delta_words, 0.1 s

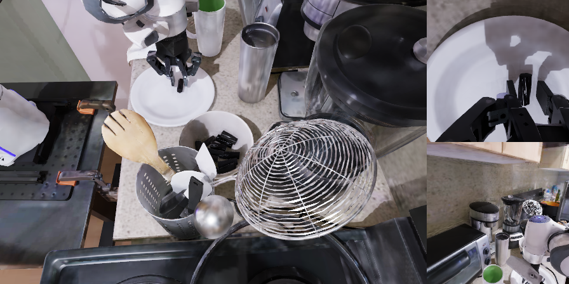R -94 521 471, 3 100 -1, 100 -3 -5, 30. Camera 546, 0 88 48, 100 1 0

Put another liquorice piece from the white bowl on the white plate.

R right 5 up 34 near 14 tipaway 0 close 5
